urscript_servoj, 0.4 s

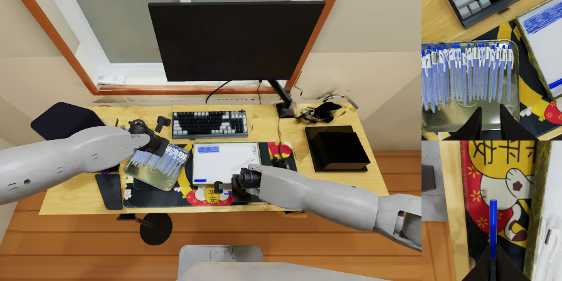R joints -32 -36 83 93 5 -50 39, 366 -46 64, 0 13 -99, 100 2 1, 5. L joints 53 59 -92 -99 91 39 -26, 515 251 187, 27 -13 -95, -42 -91 1, 18. Torso joints -103. Base. Head 0 63. Camera 160 58 925, 46 0 -89, 0 -100 0
servoj([-0.5516, -0.6356, 1.4421, 1.6271, 0.0805, -0.8749, 0.6865]) # right
rq_move(242) # right
servoj([0.9243, 1.0314, -1.5991, -1.7326, 1.5958, 0.6729, -0.4459]) # left
rq_move(205) # left
set_torso([-0.103])
set_base([0.000, 0.000, 0.0000])
set_head([0.0000, 1.0910])

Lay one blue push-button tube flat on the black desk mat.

servoj([-0.5031, -0.6227, 1.4454, 1.5414, 0.0805, -0.8196, 0.6478]) # right
rq_move(255) # right
rq_move(203) # left
set_base([0.000, 0.000, -0.0005])
set_head([0.0000, 1.0933])
